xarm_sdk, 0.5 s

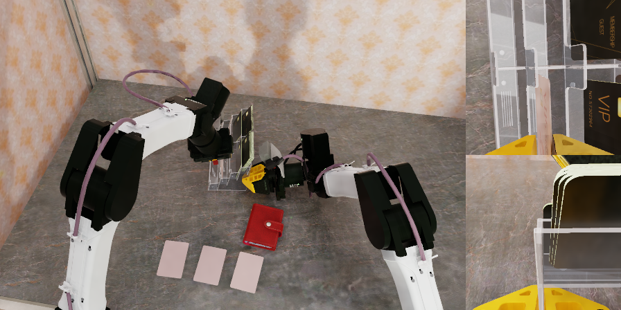R 437 72 44, -14 97 -20, 99 15 1, 2. L 476 145 77, 39 -18 -90, 14 -96 25, 10. Camera -193 -1 868, 64 11 -76, 17 -99 0
right.set_servo_cartesian([436.6, 72.5, 44.3, 177.1, -78.6, 101.4])
right.set_gripper_position(21)
left.set_servo_cartesian([475.9, 145.4, 76.7, 164.6, -20.4, 13.9])
left.set_gripper_position(89)

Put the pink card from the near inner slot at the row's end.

right.set_servo_cartesian([436.6, 72.4, 44.3, 177.0, -78.6, 101.5])
right.set_gripper_position(0)
left.set_servo_cartesian([475.1, 145.7, 75.0, 164.8, -20.1, 13.8])
left.set_gripper_position(1)
